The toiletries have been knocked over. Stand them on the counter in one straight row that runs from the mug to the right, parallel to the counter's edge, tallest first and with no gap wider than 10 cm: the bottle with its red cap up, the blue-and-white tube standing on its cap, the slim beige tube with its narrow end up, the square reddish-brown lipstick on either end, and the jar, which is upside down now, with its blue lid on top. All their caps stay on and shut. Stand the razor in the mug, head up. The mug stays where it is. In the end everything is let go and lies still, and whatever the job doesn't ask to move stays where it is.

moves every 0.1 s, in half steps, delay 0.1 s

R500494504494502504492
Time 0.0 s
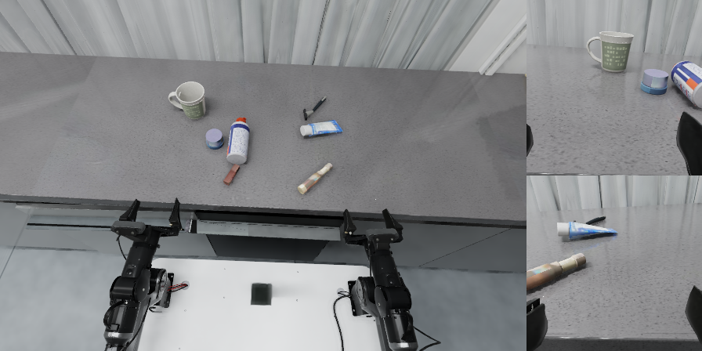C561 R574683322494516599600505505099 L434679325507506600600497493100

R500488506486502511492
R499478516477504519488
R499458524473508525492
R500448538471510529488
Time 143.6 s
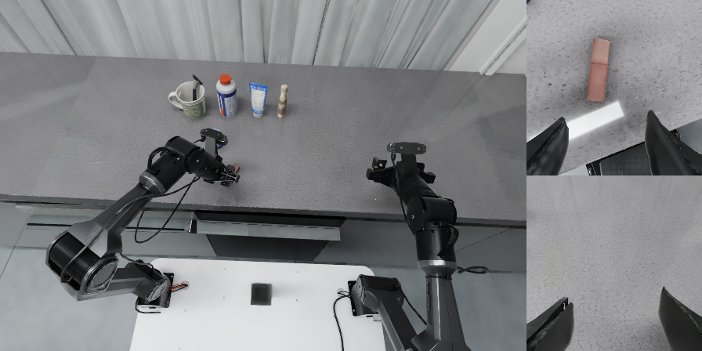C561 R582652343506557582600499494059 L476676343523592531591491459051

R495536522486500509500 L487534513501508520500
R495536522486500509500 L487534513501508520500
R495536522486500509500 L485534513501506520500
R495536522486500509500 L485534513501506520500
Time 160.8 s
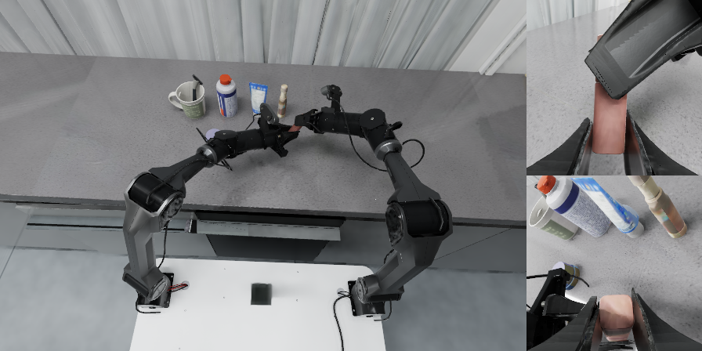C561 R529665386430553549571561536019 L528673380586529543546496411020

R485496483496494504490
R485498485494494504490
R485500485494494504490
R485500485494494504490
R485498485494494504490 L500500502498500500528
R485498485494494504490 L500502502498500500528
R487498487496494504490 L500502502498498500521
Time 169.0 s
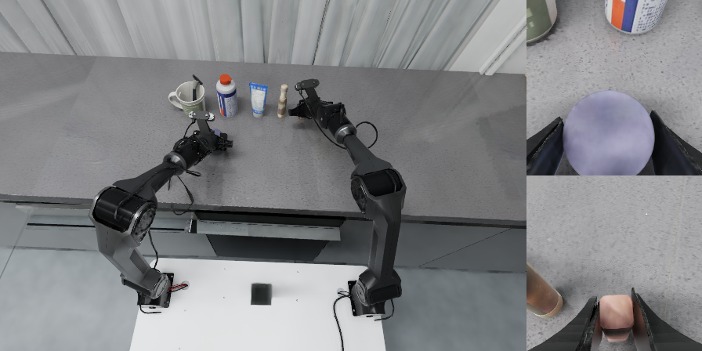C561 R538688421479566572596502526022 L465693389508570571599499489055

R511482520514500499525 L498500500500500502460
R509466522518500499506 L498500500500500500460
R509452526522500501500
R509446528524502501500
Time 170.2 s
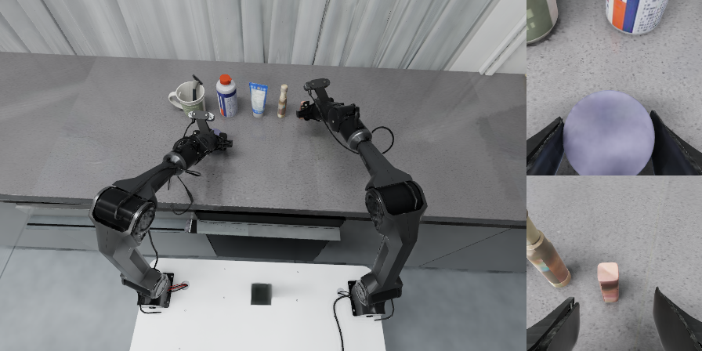C561 R543676408480566572597502525050 L465693389508570571599499489055

R560458451512510499500
R560456451514510499500
R558460453514510499500
R556462454514510499500
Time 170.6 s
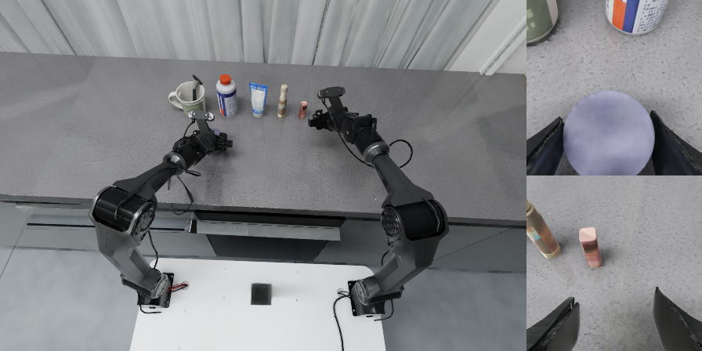C561 R552673396484567572598502520050 L465693389508570571599499489055

R556464454512510497500
R556466456512512497500
R554470452510512498500
R554474450508512498500
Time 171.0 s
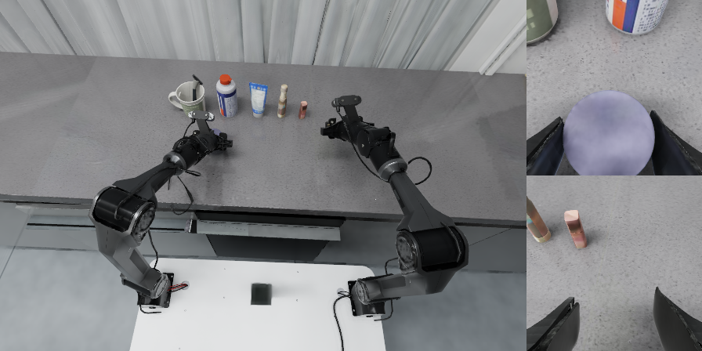C561 R559668384487567573599503515050 L465693389508570571599499489055

R552478452508510498500
R552478452508510498500
R550480450508510498500
R548482452508510498500
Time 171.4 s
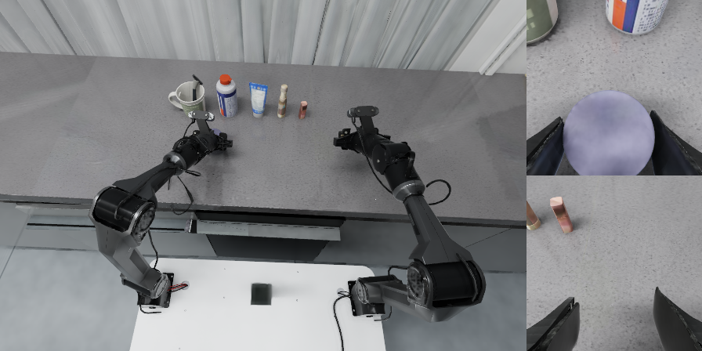C561 R566664372491567574600503509050 L465693389508570571599499489055

R546482452508512496500
R546484450508512496500
R546486452506512496500
R544488460506512496500
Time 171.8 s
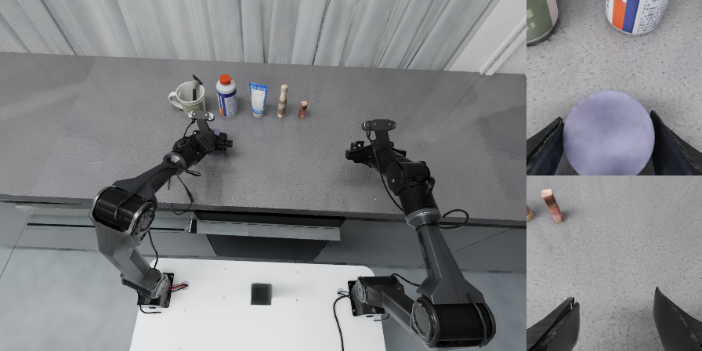C561 R572660359495565575600504503050 L465693389508570571599499489055

R539492470506510496500
R531494481506508496500
R526498495504506496500
R524500501504506496500
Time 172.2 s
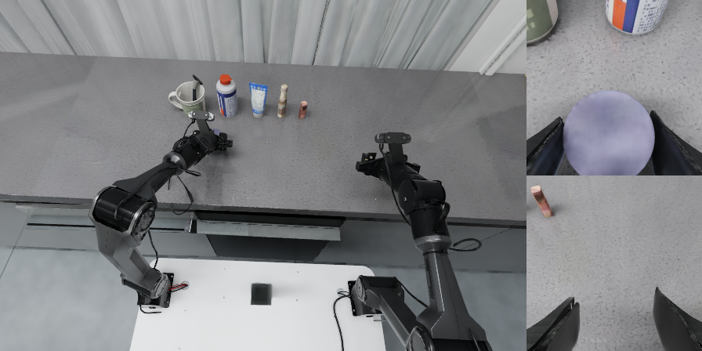C561 R577657349499564577600504499050 L465693389508570571599499489055

R522502507504506496500
R520502509504506496500
R521502513504506496500
R521502513502504496500
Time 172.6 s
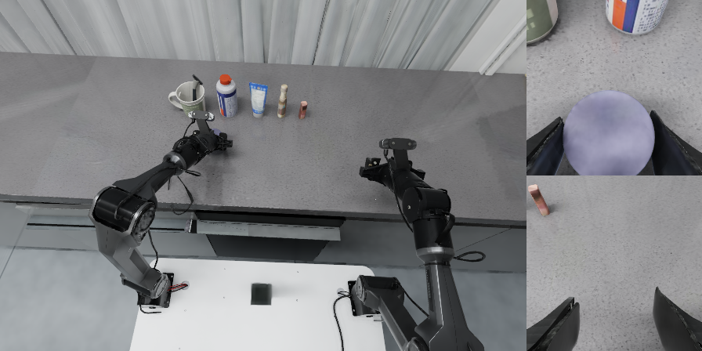C561 R578656345500564577600503497050 L465693389508570571599499489055

R521504515502504496500
R521504515502504496500
R517504519504504496500
R515506523504504496500
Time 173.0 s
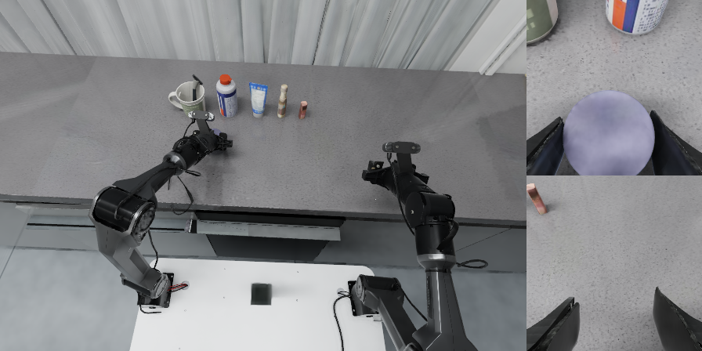C561 R579656343501564577600503496050 L465693389508570571599499489055

R515506529502504496500
R515506531
R513504531
R513504531
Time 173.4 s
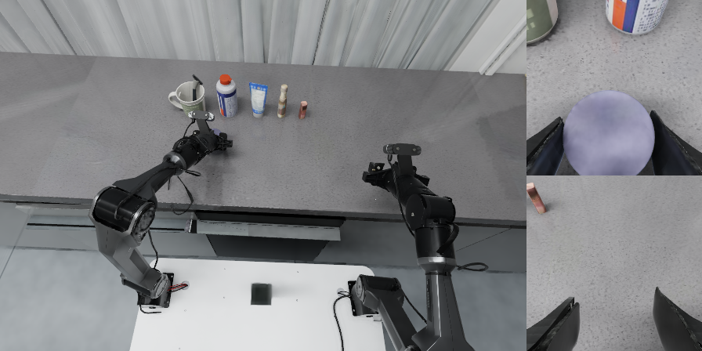C561 R579656342502564577600504495050 L465693389508570571599499489055

R513504533
R513504533504502496500
R513504533504502496500
R513504533504502496500
R513504533504502494500
R513504533504502496500
R513502533
R513502533504502496500
R513502533504502496500
R513502533
R513502533504502496500
R513502533504502496500
R513502533504502496500
R513502533504502496500
R513502533504502496500
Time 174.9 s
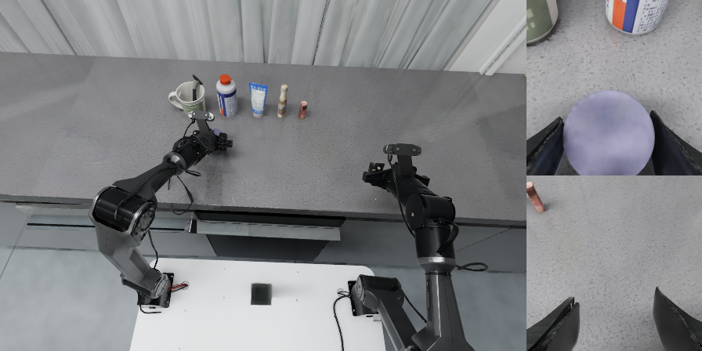C561 R580656342502564577600503495050 L465693389508570571599499489055

R511504532
R509502524
R507500514
R504498508
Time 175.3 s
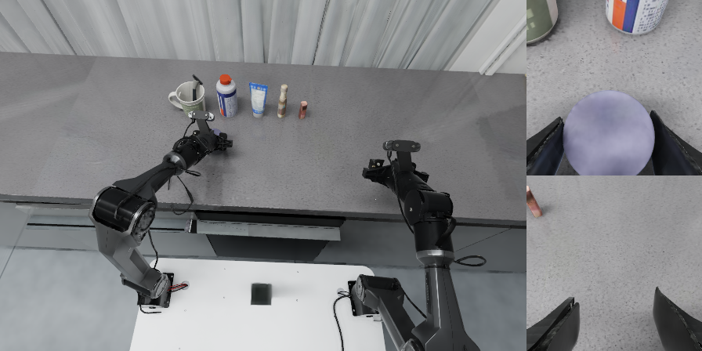C561 R580657345503563578600503494050 L465693389508570571599499489055

R504498508
R504498508
R497496512504500500511 L502476502502500500490
R489494515508500504511 L504450504504502500490
R479490521512500509515 L524430501499498486490
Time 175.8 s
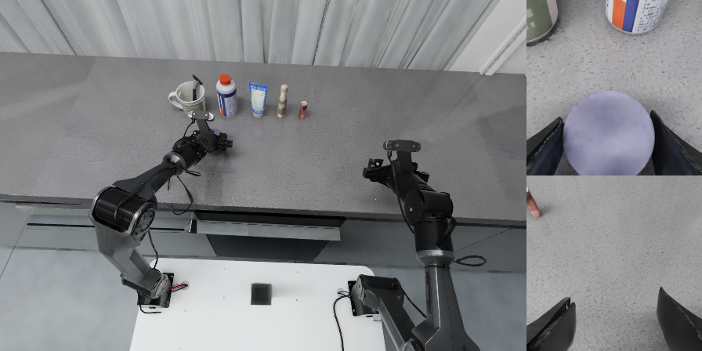C561 R580656345503562578600503494058 L465692389508571570599499489055

R469488523517500513511 L544416502495494474490
R477490519513500511505 L538434502495496476490
R475490517515500511511 L550450496491496472490
R471486519517500513511 L562458491487496467490
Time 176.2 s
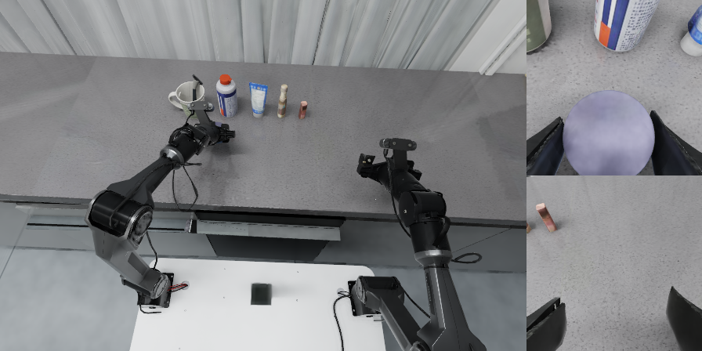C561 R576655348499558582599510494073 L469684389513572568599488493055

R465484522519498517515 L574454489482496459490
R465478522521498517511 L580456489480496457490
R465478522521498517505 L578458489478498457490
R465476522521498519500 L576460489476498457490
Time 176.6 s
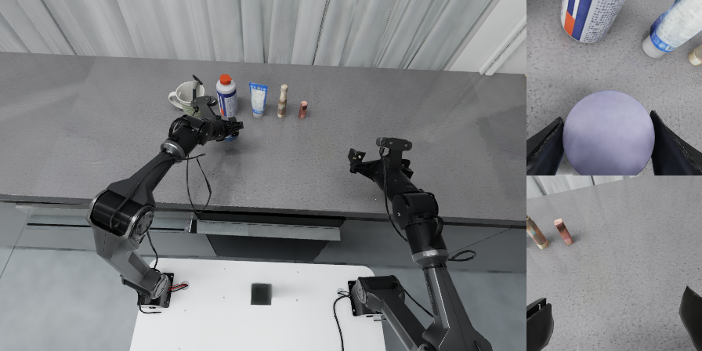C561 R571654350494551586598519496090 L478678386526575560595468500055

R465476522521498519500 L574456489476500457490
R465476522521496517500 L572454489474500457490
R467478519521494517500 L570452489474500455490
R467480519521494517500 L567450487474500455490
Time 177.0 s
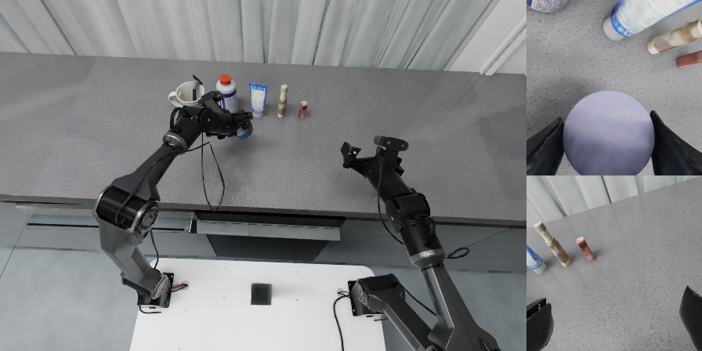C561 R566651353489542590595530498090 L489672384541576550585449508055

R467480519521494519500 L567450487474500453490
R465478520519494521500 L567448487472500453490
R467476519519492519500 L567446485472500451490
R467476519519492519500 L569444483470500451490
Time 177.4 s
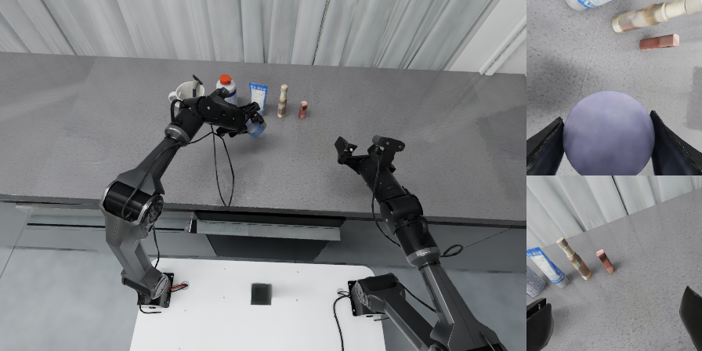C561 R561649355483532593592540503090 L499666382557572540573433516055

R469476517519492519500 L569442483470502449490
R469476515519492521500 L569438483468502449490
R469476515519492523500 L567436481468504449490
R471474513519492523500 L567434479468504449490
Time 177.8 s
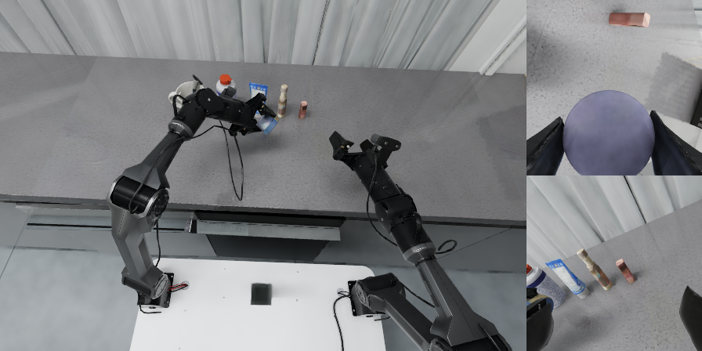C561 R557647358477523595587548509090 L508661381571563530557422528055

R471474513519490523500 L567430479468506447490
R471472513519490523500 L567426477468506447490
R470472511519490521500 L567424477466506447490
R470470509519488521500 L565422475466508447490
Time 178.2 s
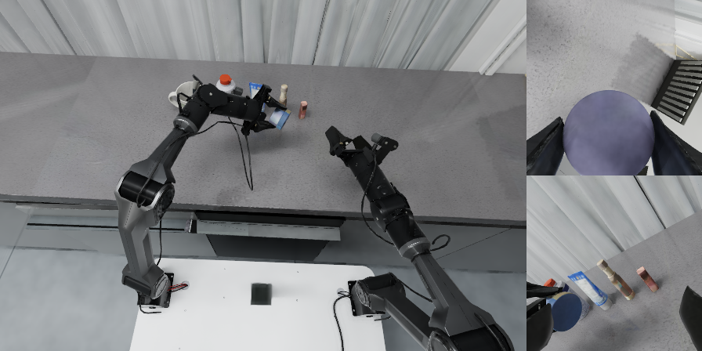C561 R554645360473513595580559515090 L516655381583550523539417541055

R472470509519488521500 L567418471466510445490
R472470509519488523500 L569416467466512445490
R474470507519486519500 L567414467466512445490
R476470505517486517500 L561414467468512449490
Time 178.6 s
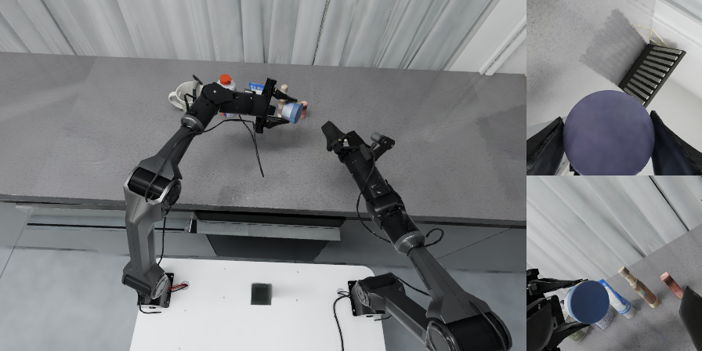C561 R550643362467503594572566523090 L524650382592535517521419554055

R482474503515488515500 L549420468474512455490
R486476503513490513500 L541424470478512459490
R490478500513492511500 L535426470482510463490
R490480500510494510500 L531426473484510465490
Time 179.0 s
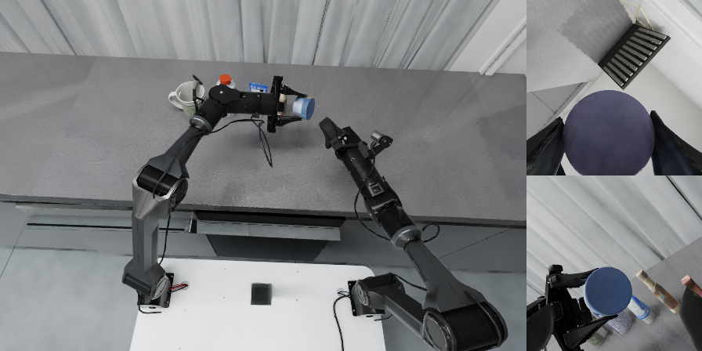C561 R548641363463496593565570529090 L531646381597522513509423564055

R492480498510494508500 L525430471487510469490
R494482498508494508500 L523430471487510471490
R494482498508494508500 L521430469487510471490
R494482498508494508500 L521430469487512471490
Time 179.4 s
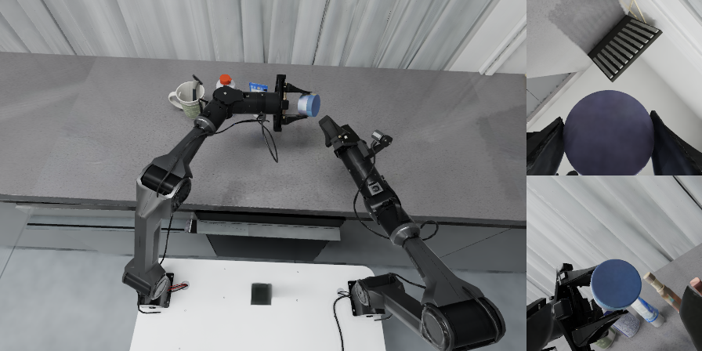C561 R547640364461493592562572532090 L534644382598516513503426567055

R494482498508496506500 L519430469489512470490
R496482498508496506500 L517432469491512472490
R496482498508496504500 L513436467493512476490
R498482496508498504500 L509436468495512478490
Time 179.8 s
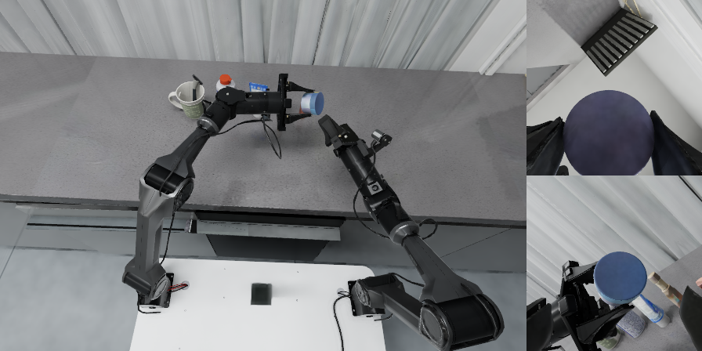C561 R547640364460491591560573534090 L536643382599512512500429570055

R498484496508498502500 L507438468495512478490
R498484496508498502500 L507438468495512480490
R498484496506498502500 L507440466495512480490
R498486496506498502500 L505440466495512480490
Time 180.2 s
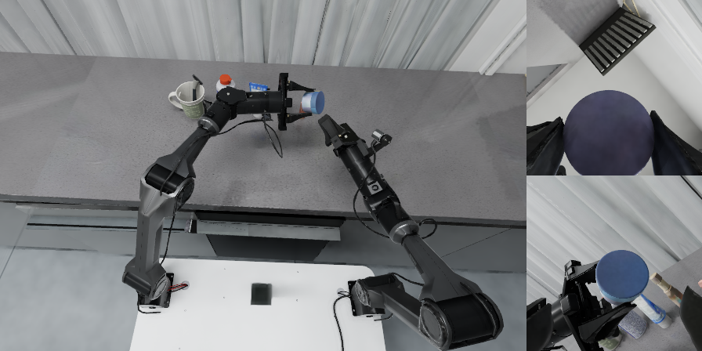C561 R546639365459490591560573534090 L536642382599511513499429571055

R498486496506498502500 L505442466497512480490
R500484496506498502500 L505440466497512480490
R498484496506498504500 L505442466497512480490
R498484496506498504500 L505442466495512480490
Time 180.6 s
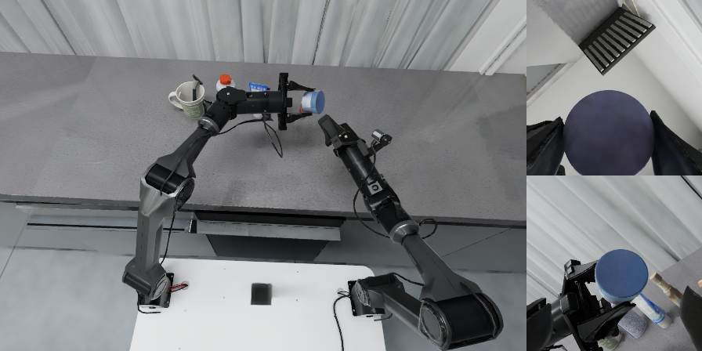C561 R547640365459490591560572534090 L536642382599511513499429571055

R498484496506498504500 L505442466495512480490
R498484496506498504500 L505442466495512480490
R498484496506498504500 L505442466497512482490
R498484496506498502500 L505442466497512482490
R498484496506500502500 L505446468497510482490
